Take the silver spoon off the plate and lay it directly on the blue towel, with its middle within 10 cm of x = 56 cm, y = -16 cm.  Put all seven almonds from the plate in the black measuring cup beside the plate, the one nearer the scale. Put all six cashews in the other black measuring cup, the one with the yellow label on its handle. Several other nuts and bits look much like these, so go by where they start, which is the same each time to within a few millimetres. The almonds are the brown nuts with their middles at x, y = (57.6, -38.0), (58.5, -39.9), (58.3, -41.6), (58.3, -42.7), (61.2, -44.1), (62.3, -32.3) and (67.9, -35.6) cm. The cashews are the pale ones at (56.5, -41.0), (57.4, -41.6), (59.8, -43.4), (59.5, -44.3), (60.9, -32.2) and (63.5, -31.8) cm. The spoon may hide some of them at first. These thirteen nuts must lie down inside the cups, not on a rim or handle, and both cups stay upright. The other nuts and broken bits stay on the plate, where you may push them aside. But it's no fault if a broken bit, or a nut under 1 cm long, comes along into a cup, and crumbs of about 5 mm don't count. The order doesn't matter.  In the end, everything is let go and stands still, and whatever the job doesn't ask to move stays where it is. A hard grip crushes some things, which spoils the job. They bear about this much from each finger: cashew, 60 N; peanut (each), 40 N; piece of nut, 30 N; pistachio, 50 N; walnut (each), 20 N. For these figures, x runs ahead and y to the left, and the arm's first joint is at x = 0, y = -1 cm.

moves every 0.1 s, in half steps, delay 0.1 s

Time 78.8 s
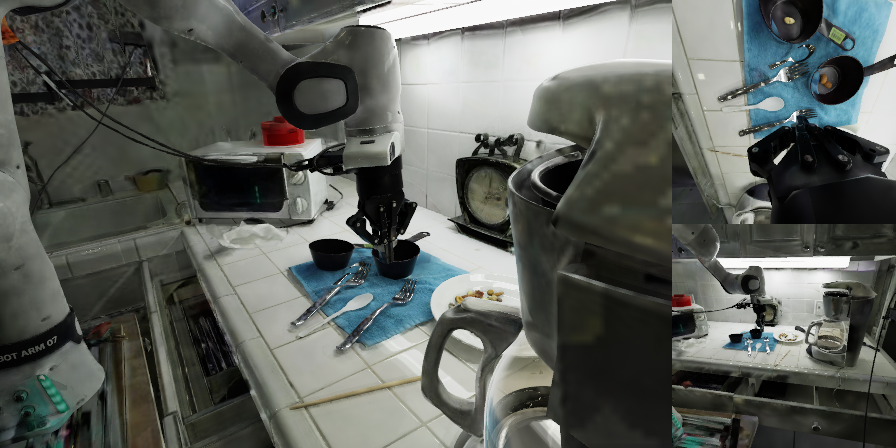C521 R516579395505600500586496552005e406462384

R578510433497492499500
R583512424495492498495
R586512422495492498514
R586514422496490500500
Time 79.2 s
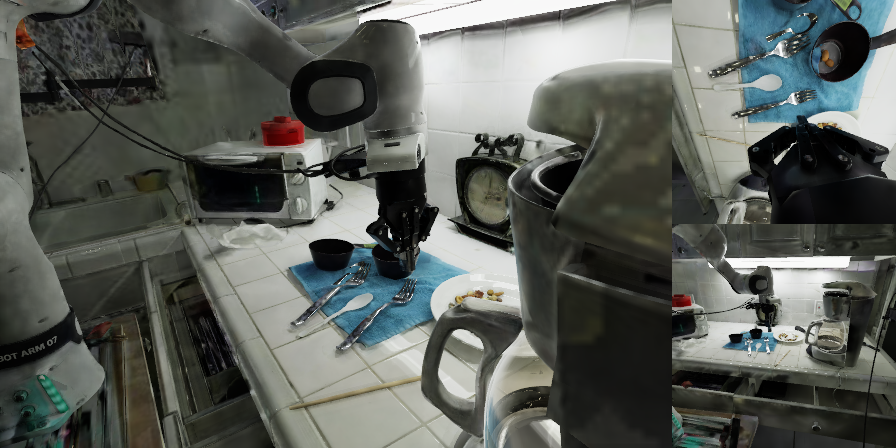C521 R524579386507600499584495555003e410464385

R568514448497492499500
R566518453497492499492
R563520461497492499486
R562520464497492499490
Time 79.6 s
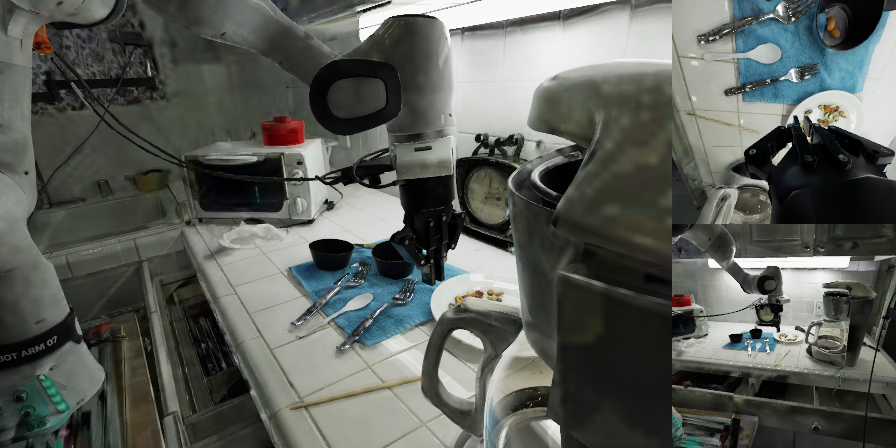C521 R531579376508600499582494558010e416467384

R559520466496494500500
R553526475
R546530485
R541532492
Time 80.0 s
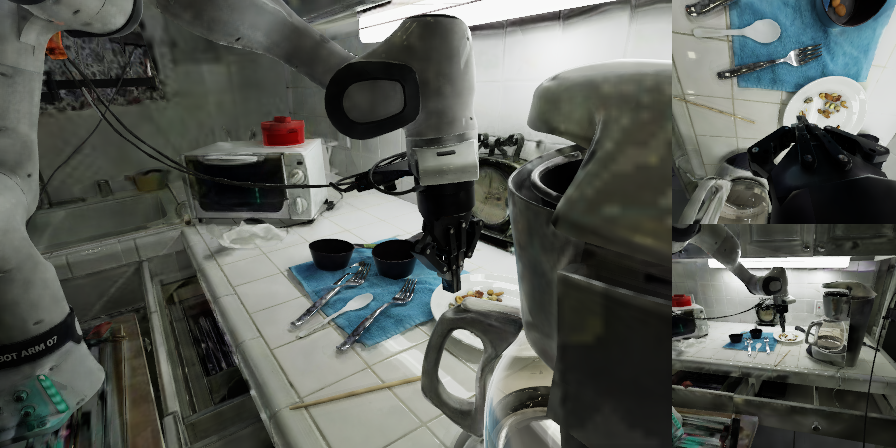C521 R537580371508600498580494559005e420470385

R538532496500496500495
R537530497500496500514
R534526496
R532524497
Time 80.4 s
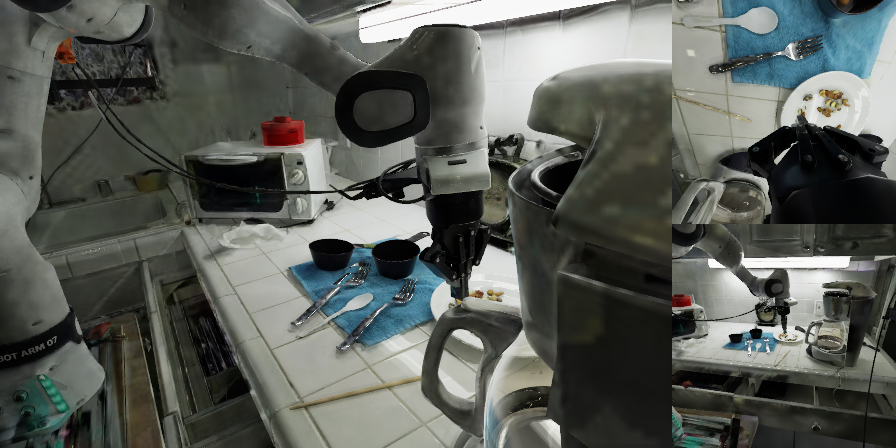C521 R539583370508600498580495560008e423472385

R531526500500498500492
R528524502500498500486
R526520502500498500490
R523518502
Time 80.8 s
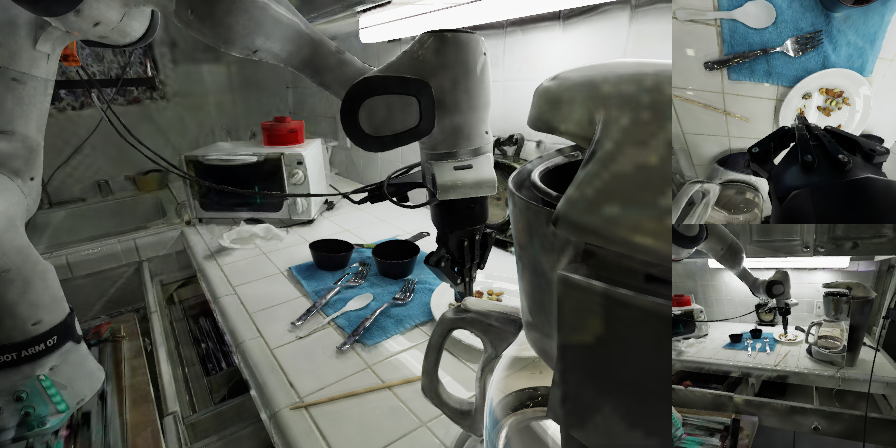C521 R540584370508600498580495560005e425474385

R522514500
R521514501
R521514501
R518514500
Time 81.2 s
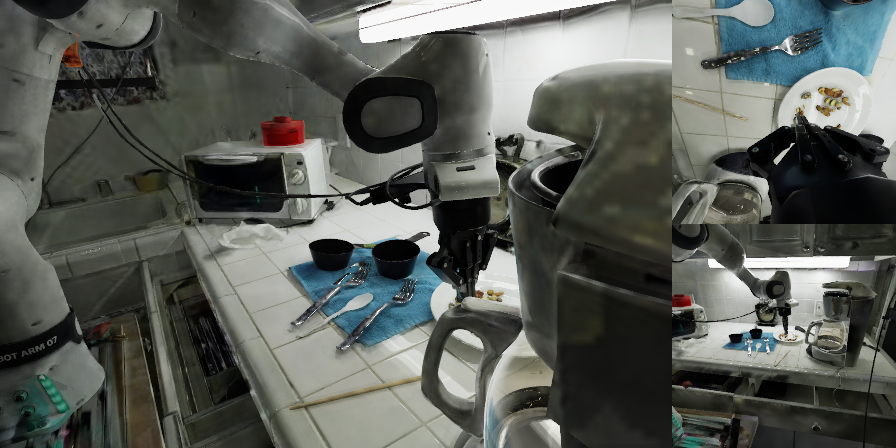C521 R541585370508600498579495561005e426474385

R513512500
R507506501
hold
hold
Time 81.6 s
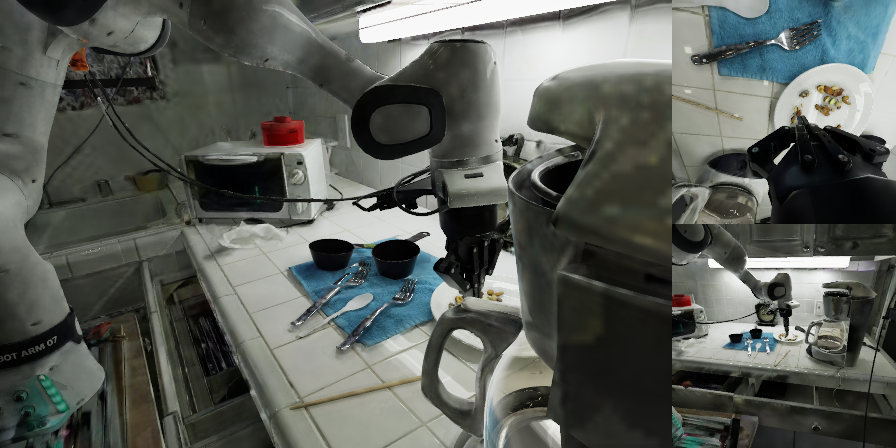C521 R544587370508600498579495561005e428476386

R496496500
R496496500
R496498500
R496498500
R496498500
R496498500
R496498500
R496498500
R496498500
R496498500
R496498500
R496498500
R496500500
R496500502
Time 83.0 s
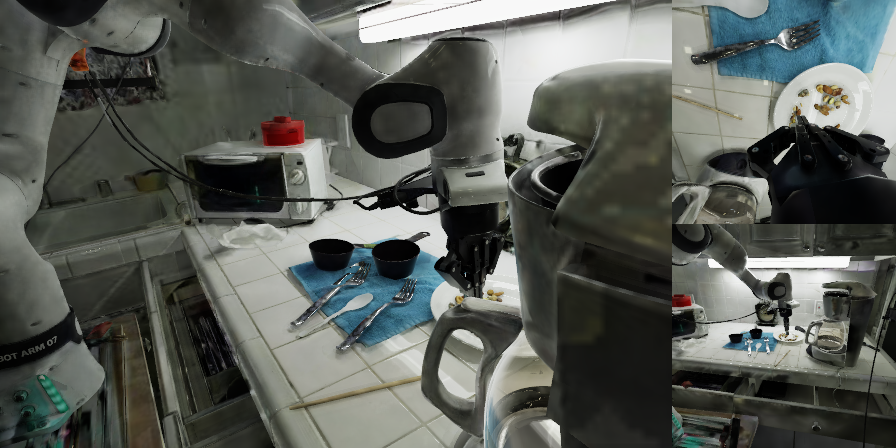C521 R544586370508600498579495561005e428476386

hold
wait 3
R501504502
R501508502
R503518501
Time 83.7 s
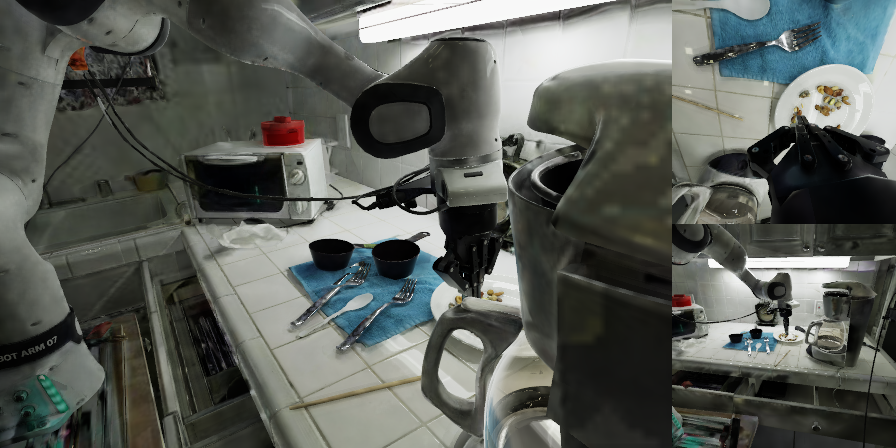C521 R543586370508600498579495561005e428476386

R506528499
R511536499
R516542496
R521546494
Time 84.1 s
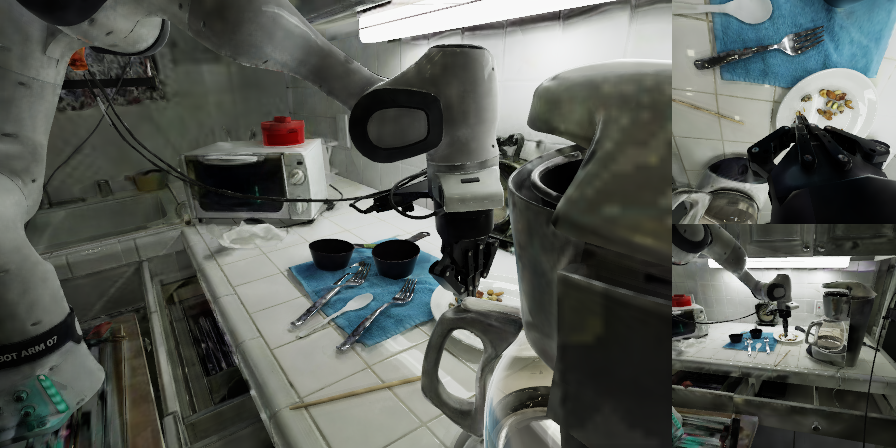C521 R542589371506600499579496561005e428476386

R525548492
R525542492497500495495
R525534492497500495514
R525524492497500495500
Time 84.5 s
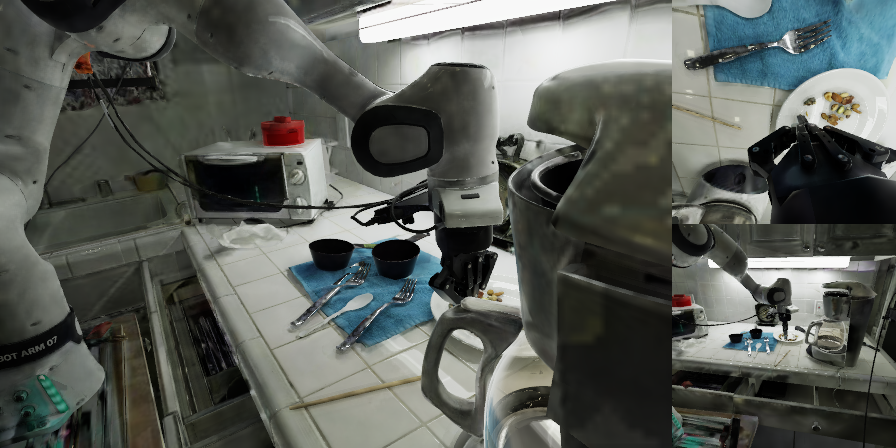C521 R542593371506600499579496561003e430478386

R524516494497500495500
R524512494497500495492
R523512493497500495486
R524512494497500495489
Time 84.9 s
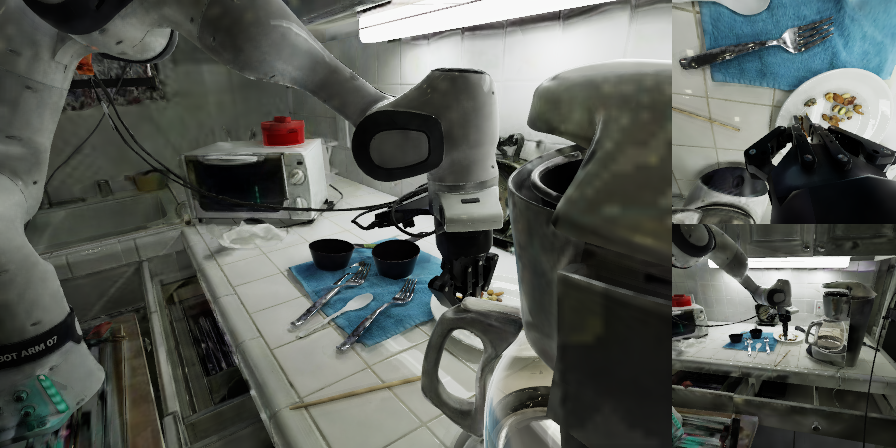C521 R542594371506600499579496561010e430479386

R521512498
R519508506
R516508514
R512508514
